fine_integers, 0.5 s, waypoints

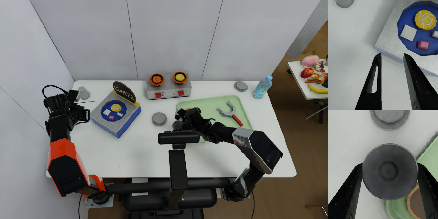R 269 -52 101, 48 51 -71, 73 -68 0, 61. L 302 384 195, 70 -9 -71, -13 -99 1, 26. Camera -169 40 955, 53 -2 -85, -1 -100 1
26876,-5227,10113,-24386,-10530,-9960,6051,30209,38379,19539,28462,-1754,11822,2555

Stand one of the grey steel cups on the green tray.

40301,-19167,9165,-27466,-4933,-11144,4466,30214,38352,19555,28449,-1756,11826,2670
